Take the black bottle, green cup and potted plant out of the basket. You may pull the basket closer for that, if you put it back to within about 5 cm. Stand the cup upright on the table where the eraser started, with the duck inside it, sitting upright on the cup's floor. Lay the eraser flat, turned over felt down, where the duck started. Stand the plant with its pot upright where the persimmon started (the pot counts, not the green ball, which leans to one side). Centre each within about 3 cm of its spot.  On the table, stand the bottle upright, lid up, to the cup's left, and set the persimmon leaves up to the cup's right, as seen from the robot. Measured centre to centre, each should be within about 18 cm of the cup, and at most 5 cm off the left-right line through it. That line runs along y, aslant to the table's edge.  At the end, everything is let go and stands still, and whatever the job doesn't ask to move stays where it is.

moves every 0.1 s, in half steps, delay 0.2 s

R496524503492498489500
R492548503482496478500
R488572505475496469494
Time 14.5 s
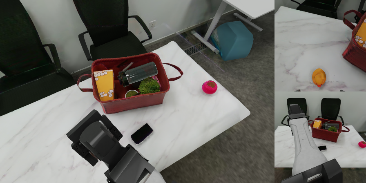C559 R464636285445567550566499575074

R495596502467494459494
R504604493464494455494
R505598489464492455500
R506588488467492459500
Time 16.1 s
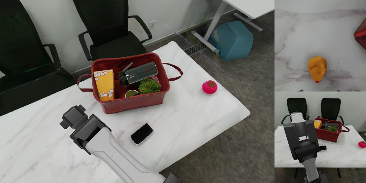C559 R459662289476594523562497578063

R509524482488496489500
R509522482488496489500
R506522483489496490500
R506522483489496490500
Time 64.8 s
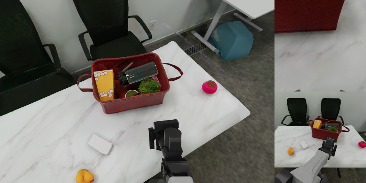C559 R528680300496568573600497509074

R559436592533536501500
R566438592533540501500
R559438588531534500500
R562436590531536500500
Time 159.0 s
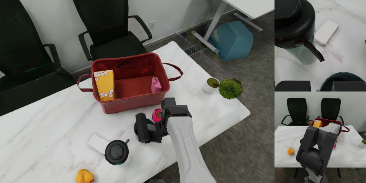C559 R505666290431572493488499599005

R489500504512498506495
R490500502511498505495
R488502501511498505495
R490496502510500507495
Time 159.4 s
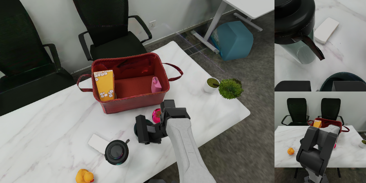C559 R505669290431572493488498599005

R490492502510500507495
R490484502508498506495
R490482502508498506495
R491482500508500506495
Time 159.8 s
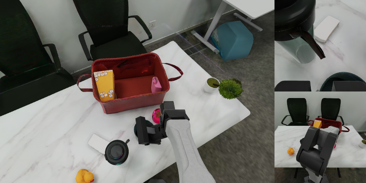C559 R505671290431572494488497599005

R491482500508500506495
R491482500508500506495
R491482500508498506495
R489482499508498506495
R490484497506500505495
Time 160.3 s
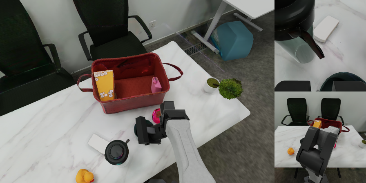C559 R505671290431572495488496599005

R490484497506500505495
R490484497505498507495
R490484497505498507495
R490486497504498506495
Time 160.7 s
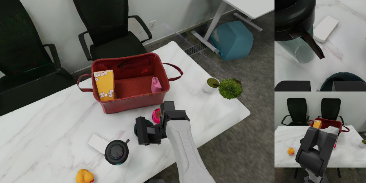C559 R505671290431572495488495599005

R490486497504500506495
R490486497504500506495
R490486497504500506495
R490486497504498506495
R492486498504498506495
R492486498504498506495
R492486498504500506495
R492486498504500504495
R492486498504500504495
R492488498504498504495
R492490498
R492490498
R492490498
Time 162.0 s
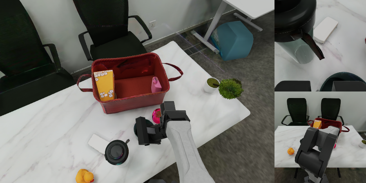C559 R504670290431572496488494599005

R492506498
R492518498
R492520498
R493518501
R493518505504500504495
R493518505
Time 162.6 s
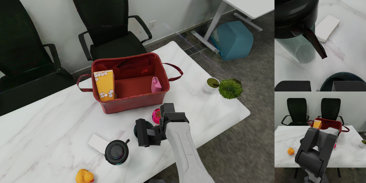C559 R504673289431572496488495599005

R491516504
R493514505
R494516504
R493520501
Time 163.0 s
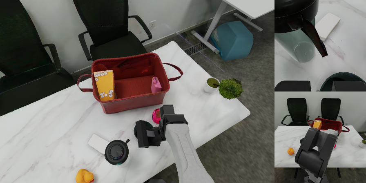C559 R504676290431572497488493599005

R493520501
R493514501
R493510501
R493506501
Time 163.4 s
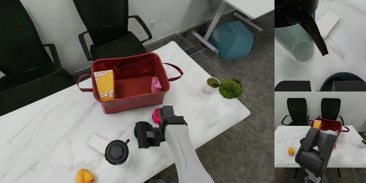C559 R504678290431572498488492599005

R492506498496498504495
R493506496496498504495
R493504496496498504495
R492502498497498505495
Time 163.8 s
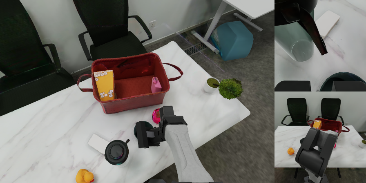C559 R504678290431572498488492599005

R492502498497500505495
R492502498
R492502498
R492502498
R492502498
R495504497
R495504497
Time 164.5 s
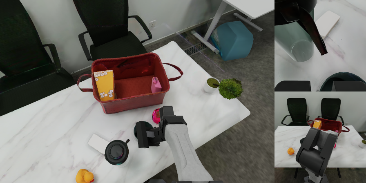C559 R504678290430572498488492599005

R496504498
R498502499
hold
hold
hold
R499504497
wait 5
R501502498
R500500500
R500500500500500500517
R500500500500500500517
R500500500500500500516
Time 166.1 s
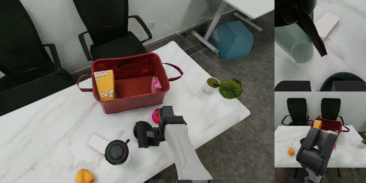C559 R504678290429571498488492599005

hold
hold
hold
hold
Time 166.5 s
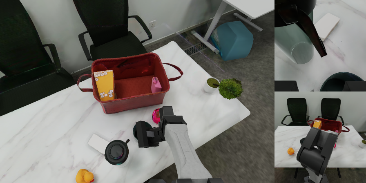C559 R503678290429570497489492599022

R509470500
R515440501
R517402506501506498500
R516372513504512497500
R513352513502520496500
R509344505496528498500
R494352486489532495500
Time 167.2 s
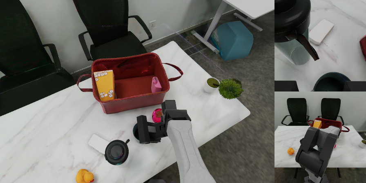C559 R504666294429570500490489599022

R479364467484534492500
R457386443479534487508
R445402427480534483508
R448424426480536478510
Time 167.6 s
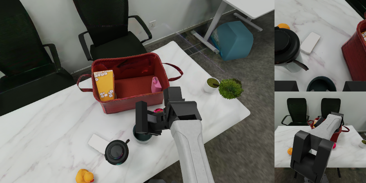C559 R501644296429570510501487599024

R456436433480540477500
R472450450484540478500
R474460453486540479507
R470464453488542478507
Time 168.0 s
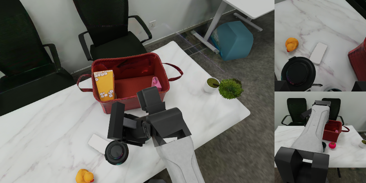C559 R488633286435576509507494600035

R471466456492538480500
R465472458494538481506
R464480461495542479506
R461488462495540479500
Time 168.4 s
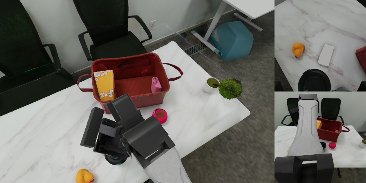C559 R479629278443582510516499599044

R455502464495542479507
R457512469495544479507
R453518469495544479500
R467506486500538487500
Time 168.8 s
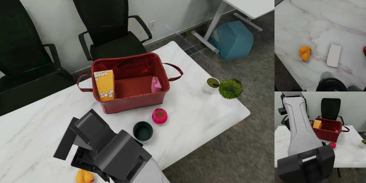C559 R469630269452587511526502597054

R468514488502536487500
R464522486503534490500
R456530485503532490500
R451544482501528489500
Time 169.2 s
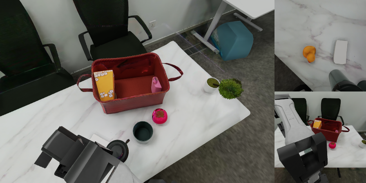C559 R462634263462592513537502593057

R454556485501528489500
R457562487501528489500
R458568485502526492504
R457570487504526493500
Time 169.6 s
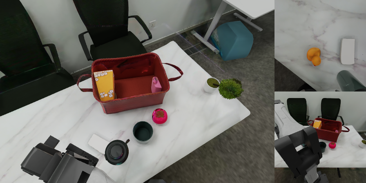C559 R455642257469594513544502590057

R457570487503524495500
R464552495504522496500
R467546499505520498500
R470538501505518498500
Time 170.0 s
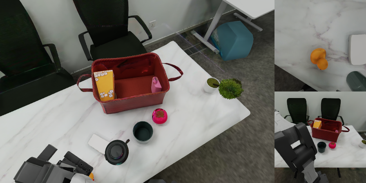C559 R449654253476596513550501586061

R476536499505516498500
R478534500504514497500
R484530501504512497500
R487524504505512498500
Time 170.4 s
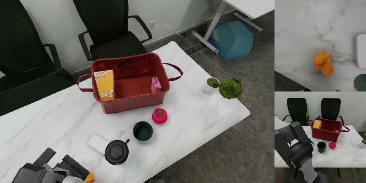C559 R445660251478597513555501584061

R489522504506510496500
R489522504506510496500
R489522504504510496500
R491522504504510496500
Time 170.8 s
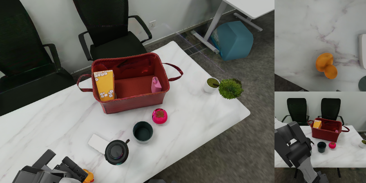C559 R443663250479597513557501582061

R495516506506508496500
R496510507505506498500
R498506508505506498500
R500506509505506498500
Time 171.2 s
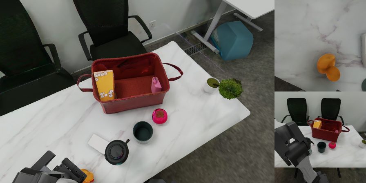C559 R442665249480597513558501581061

R500506509505506498500
R500506509505506498500
R501506507505506498500
R501506507505506498500
R501506507505506498500
R500506509505506498500
R500506509505506498500
R501504507505504498500
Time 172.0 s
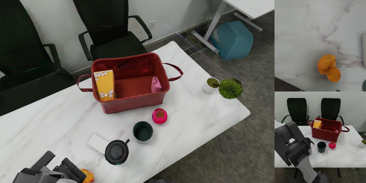C559 R442666249480597514558501581061

R501504507504504497500
R502504505504504497500
R502504505504504497500
R502504505504504497500
R502504505
R502504505
R502504505
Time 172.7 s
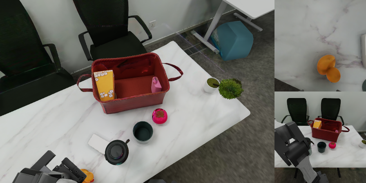C559 R442666249480597514559500581061

R501502503
hold
hold
hold
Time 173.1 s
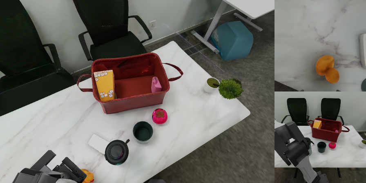C559 R442666250481597516560499580061

R507508508496494491500
R512518515491490482500
R516524522486486475500
R521518524480482474500
R523512525477480475505
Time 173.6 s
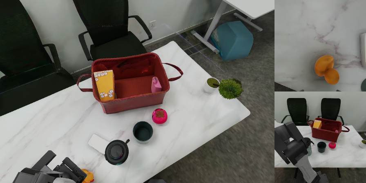C559 R442670251486598515559496581061

R526508520475478474505
R524512510476478477500
R522514505477480479500
R521518499479482485500
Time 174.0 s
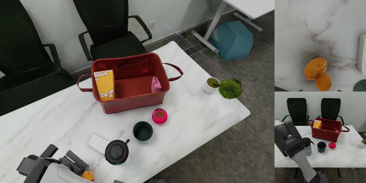C559 R444675256500600508553493584066

R513520497481486488500
R504520497483490494500
R500520496487492495500
R488510494489494499500
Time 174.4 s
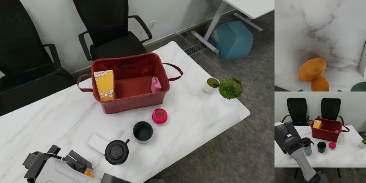C559 R447681256510600502547494588066

R480502490490494502500
R475496487491496504492
R473492486491496504492
R475492483491496504500
